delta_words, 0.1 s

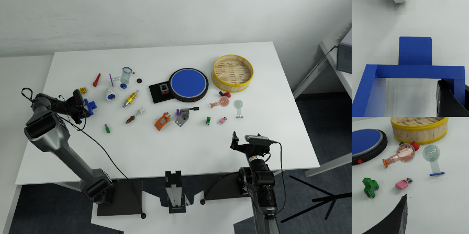R 291 812 329, 2 43 90, 99 10 -7, 100. L -452 879 479, 42 88 22, 47 -1 -88, 9. Camera 924, -1 89 46, 100 1 0

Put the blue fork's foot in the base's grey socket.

R up 2 away 3 tipaway 0 L right 0 tipaway 0 close 9
